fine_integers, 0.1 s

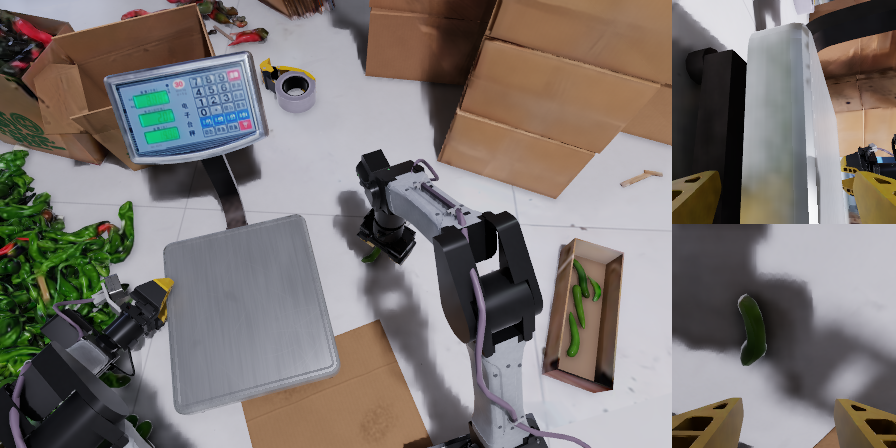R 406 -153 91, -3 0 -100, -82 -58 3, 47. L 448 295 82, 62 -75 -23, -2 -31 95, 68. Camera 97 23 896, 44 -11 -89, -28 -96 -2
40560,-15288,9094,27766,-14422,-475,4682,44777,29522,8187,17957,4385,6473,6824

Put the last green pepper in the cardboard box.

41580,-14292,8237,27401,-14994,-118,4752,44767,29510,8175,17958,4381,6467,6779
